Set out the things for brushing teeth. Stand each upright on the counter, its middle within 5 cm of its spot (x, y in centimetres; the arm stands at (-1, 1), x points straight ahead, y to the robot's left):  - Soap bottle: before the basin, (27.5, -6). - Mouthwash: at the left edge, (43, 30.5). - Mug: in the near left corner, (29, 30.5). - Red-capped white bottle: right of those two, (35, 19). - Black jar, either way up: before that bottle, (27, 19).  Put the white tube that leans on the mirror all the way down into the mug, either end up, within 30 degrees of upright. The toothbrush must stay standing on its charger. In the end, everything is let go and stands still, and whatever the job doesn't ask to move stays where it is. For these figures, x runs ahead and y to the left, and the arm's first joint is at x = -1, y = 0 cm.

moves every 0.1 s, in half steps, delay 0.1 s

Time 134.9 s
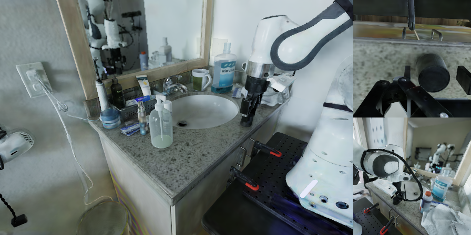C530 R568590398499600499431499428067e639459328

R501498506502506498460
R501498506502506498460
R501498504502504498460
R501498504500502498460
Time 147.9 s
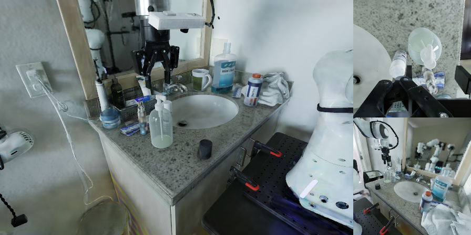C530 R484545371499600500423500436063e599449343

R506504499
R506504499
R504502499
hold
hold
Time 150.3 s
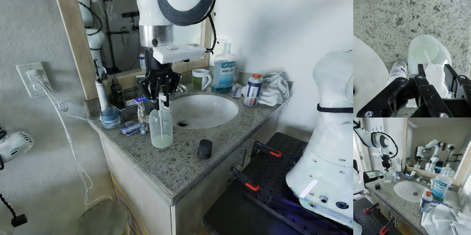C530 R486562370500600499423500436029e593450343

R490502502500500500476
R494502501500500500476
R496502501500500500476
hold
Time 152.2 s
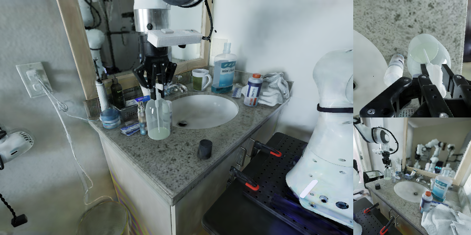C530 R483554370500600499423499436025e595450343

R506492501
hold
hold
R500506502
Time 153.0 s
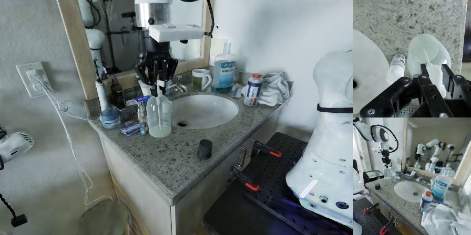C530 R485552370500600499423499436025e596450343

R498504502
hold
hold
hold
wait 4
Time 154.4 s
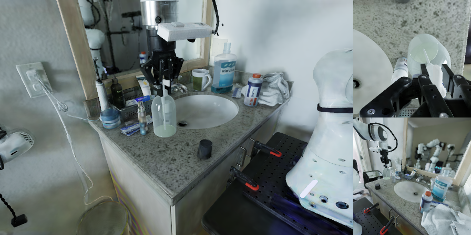C530 R490550368500600501425501434025e603450343

R621474499496488501490
R620480505496486501490
R618486512496480501490
R617490517496476501490
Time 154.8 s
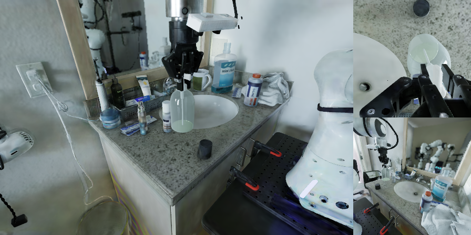C530 R505546370501600501427502431025e619452342

R614494521496474501490
R611496526495474503490
R607498529495474503490
R605500529495474503490e602552481
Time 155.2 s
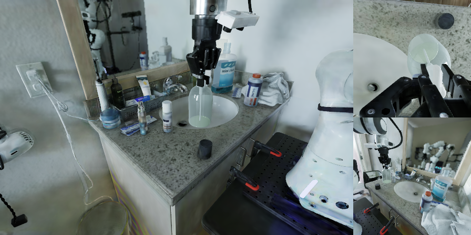C530 R519545375501600502434502425025e633456341

R603502530495474503490e596552478
R600504533494476501490
R596506534494476501490
R594508534495478503490
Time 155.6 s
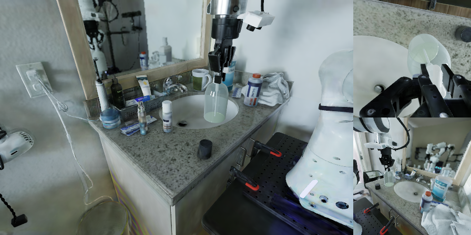C530 R533546382501600502440503420025e644462337

R592510534495476503490
R590510535495476503490
R588514533493474504490
R583516532493472504490
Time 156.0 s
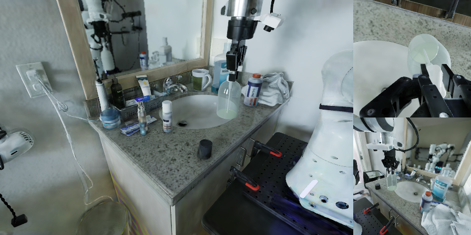C530 R548547391502600502447503415025e653468333

R579524531495476503490
R574528528495480503490
R552524513495484503490
R538532506495488503490
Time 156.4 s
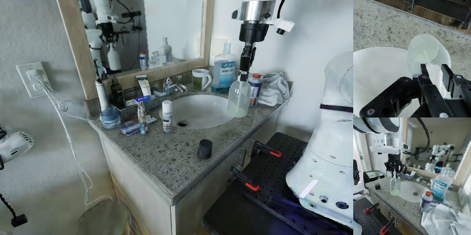C530 R558550397501600502453502412025e657472330

R529536500495488503490
R523542501495490503490
R512532497495490505490
R503530495495490505490
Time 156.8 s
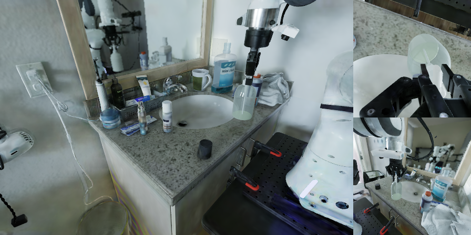C530 R563554399502600501454502411025e659474329

R499528494497490507490
R497528495497492507490
R495526495497492505490
R494526493497492505490
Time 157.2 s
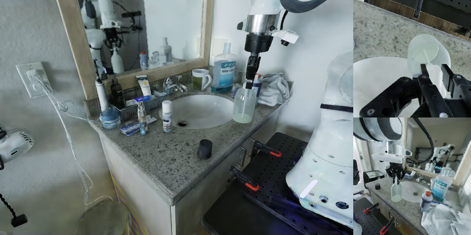C530 R564557399502600501454502411025e659475328

R495526495497492505490
R495528495497492505490
R497524497497492505490
R497520497497494505490e509508512
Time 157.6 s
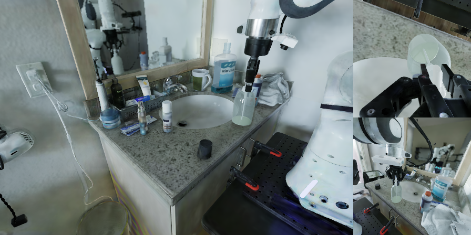C530 R563560399502600501455502411025e659475328

R495514497497494503490e509508512
R495510495495494503490
R492508494495494505490
R490506494497494505490
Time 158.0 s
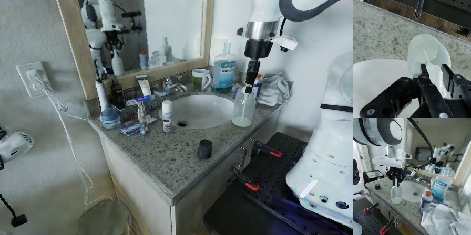C530 R564561399502600501454502411025e660475329

R490504494497492505490
R492502494498494502540
R495500495498496502540
R498498498500498502540
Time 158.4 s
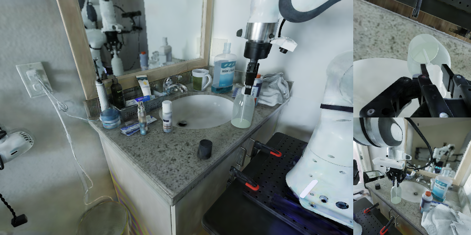C530 R563562399500600500456500410029e660475330

R500498500500498502535
R502500500500500500526
R502502500500500500518
R502502500500500498509
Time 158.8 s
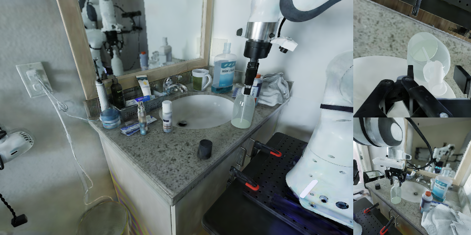C530 R563562399499600500457500410068e661476330

hold
hold
hold
hold
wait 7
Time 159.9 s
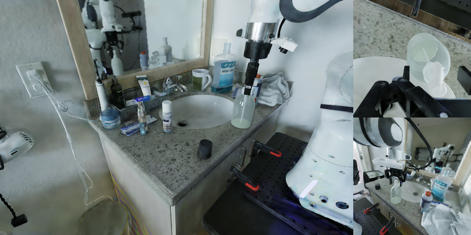C530 R563562398500600500457500409069e661476330

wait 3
R500476500
R500454500
R500426500
R499408496
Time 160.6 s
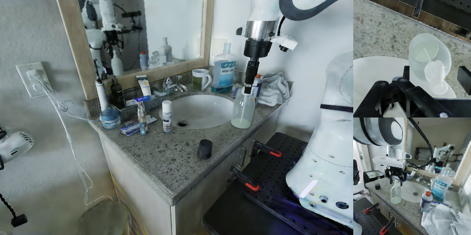C530 R563559399501600501458501409069e661476330

R497402505
R498404517
R500418537495498503500
R499428551495496503500
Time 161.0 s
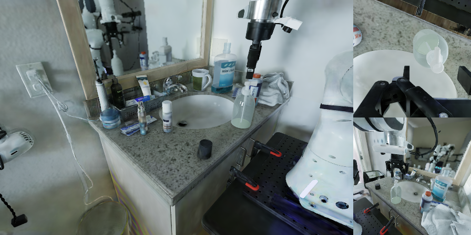C530 R563545403501600502457502410069e660476331

R499442566494494501500
R498450574494494499500
R498456580493494497500
R499458584493494497500
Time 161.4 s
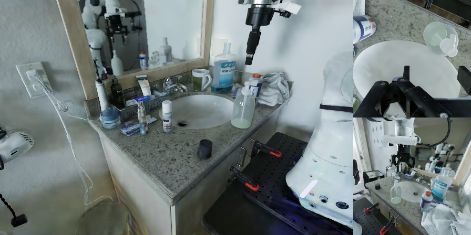C530 R563538411499600502459502409069e658473335

R500462588495494497500
R500462590495496497500
R502464592495496497500
R503464594495496497500
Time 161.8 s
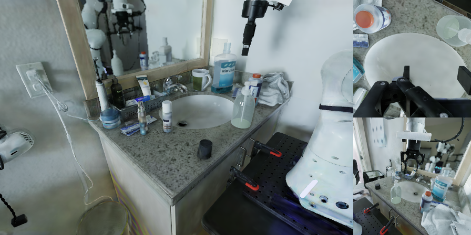C530 R563532426499600501462501408069e651467342

R503466594495494497500
R501468594495494497500
R499468593495494497500
R499470593496494499500
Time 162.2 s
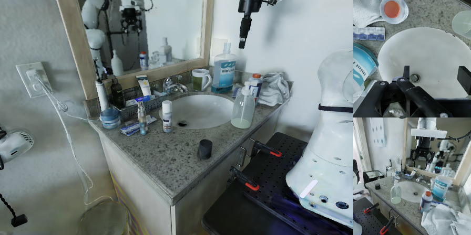C530 R564528440499600502464501407069e644463349

R499470593496496499500
R499472593496496499500e415466542
R499472595496496499500e409468541
R497472597498494498500
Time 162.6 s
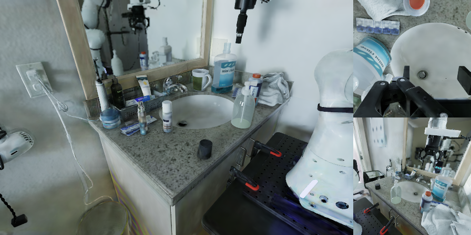C530 R564526451499600501466500406069e637460355

R496474599
R496474601500494498500
R496474601
R499472603500496500500
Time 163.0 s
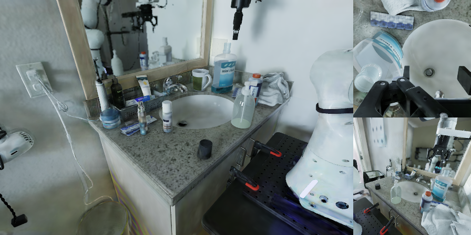C530 R564524467500600499470499405069e624457363

R500472600502496500500
R500472592500494502500
R501478566
R503488559497496505500
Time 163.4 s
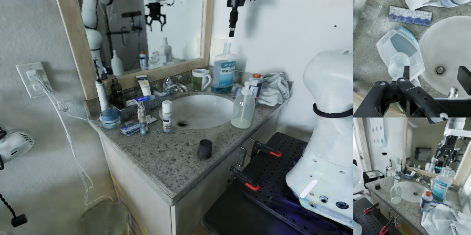C530 R564522479502600501471501404069e616458371

R502500553497496505500
R501506551497496505500
R499510548495496507500
R498508537495498507500
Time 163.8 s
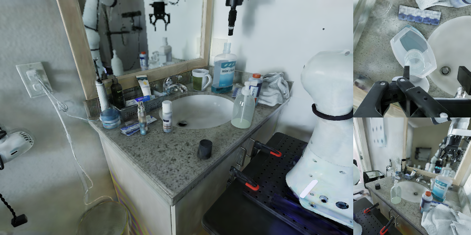C530 R565522486503600501472502404069e615461377

R498508529497498507500
R499510525497498505500
R501512520
R498514519
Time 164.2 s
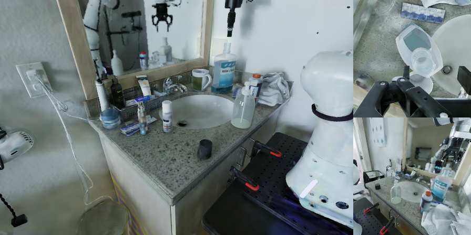C530 R565524489502600500473501404069e616464381

R498514519
R500510516
R500506516
R499502515
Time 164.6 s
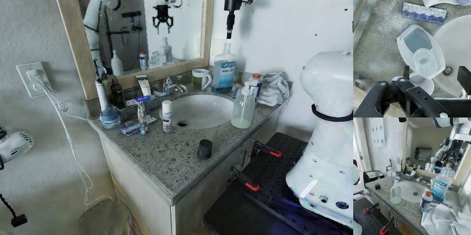C530 R565526490502600500474500403069e616465383

R499500515
R499498513
R501498512
R500498510
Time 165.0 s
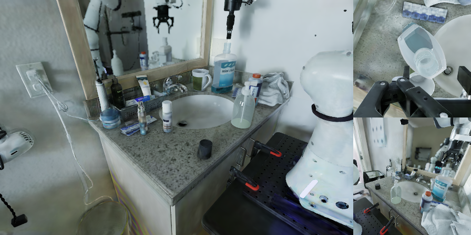C530 R564526491502600500474500403069e616466383

R499500506
hold
hold
hold
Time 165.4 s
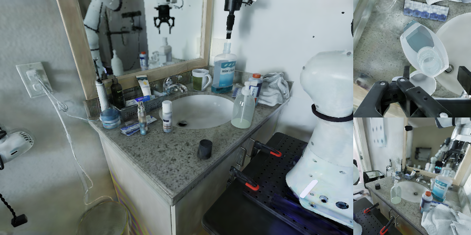C530 R564526492500600500474500404069e617467384

hold
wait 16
R502520500
R502536500
R502552500
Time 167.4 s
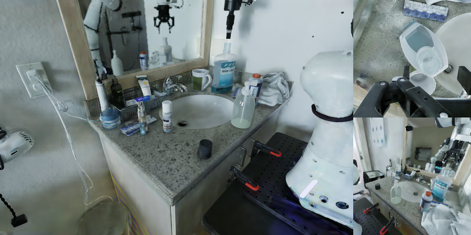C530 R565527491501600499474499403069e617467384

R498564502
R497560505
R494554508503502503500
R492546508503504505500
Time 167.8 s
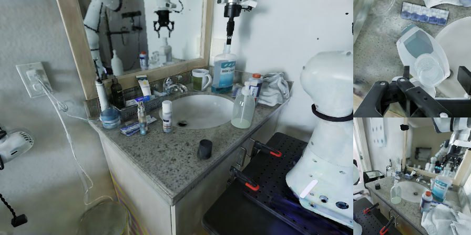C530 R565533490502600498475499403069e618467384

R492542510503504505500
R492532510503504505500
R492524510503504505500
R490516509503504505460
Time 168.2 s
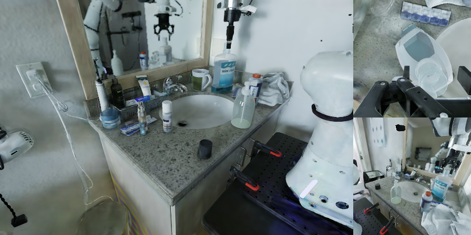C530 R566538490502600498475499403069e619467384

R490512509503504505460
R490512509503504505460
R490512509503504505460
R491510506503504503460
